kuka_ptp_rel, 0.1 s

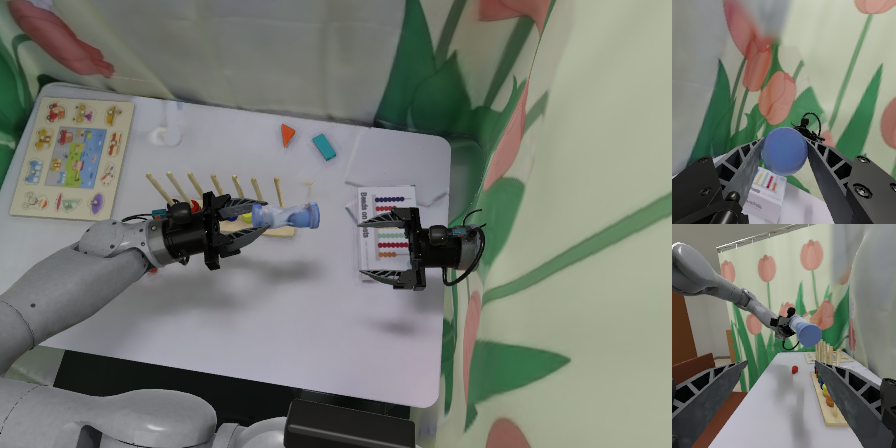R joints -10 -45 -34 -85 94 -39 62, 335 10 253, -18 98 8, 98 19 -10, 78. L joints 75 -5 -35 -102 -94 -28 -59, 345 180 290, 39 -91 13, -89 -34 30, 45. Camera 92 16 1092, 31 6 -95, 17 -98 0

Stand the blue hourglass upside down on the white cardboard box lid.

R: PTP_REL {A1 -0.46, A2 -1.01, A3 0.38, A4 0.77, A5 0.17, A6 -0.12, A7 0.35}
L: PTP_REL {A1 0.36, A2 -0.76, A3 0.30, A4 0.13, A5 0.27, A6 -1.17, A7 -0.39}
L: GRIP(0.0)
